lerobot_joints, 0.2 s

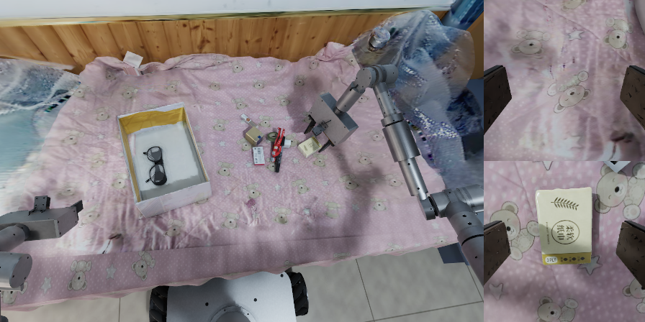R joints 145 -77 -93 -52 45 106 -101, 581 -323 66, -8 15 -99, 90 44 -1, 78. L joints 95 112 -87 -136 7 95 -12, 360 456 141, 54 3 -84, 3 -100 -1, 78. Camera 153 27 872, 40 -9 -91, -7 -100 6
{"right_j1.pos": 145.2, "right_j2.pos": -76.9, "right_j3.pos": -92.6, "right_j4.pos": -52.2, "right_j5.pos": 45.0, "right_j6.pos": 105.9, "right_j7.pos": -100.9, "right_grip.pos": 100, "left_j1.pos": 94.5, "left_j2.pos": 112.2, "left_j3.pos": -87.4, "left_j4.pos": -135.7, "left_j5.pos": 7.1, "left_j6.pos": 94.7, "left_j7.pos": -12.0, "left_grip.pos": 100}

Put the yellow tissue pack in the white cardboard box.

{"right_j1.pos": 144.9, "right_j2.pos": -77.2, "right_j3.pos": -92.8, "right_j4.pos": -52.8, "right_j5.pos": 45.1, "right_j6.pos": 105.7, "right_j7.pos": -101.2, "right_grip.pos": 100, "left_j1.pos": 94.5, "left_j2.pos": 112.2, "left_j3.pos": -87.4, "left_j4.pos": -135.7, "left_j5.pos": 7.1, "left_j6.pos": 94.7, "left_j7.pos": -12.0, "left_grip.pos": 100}
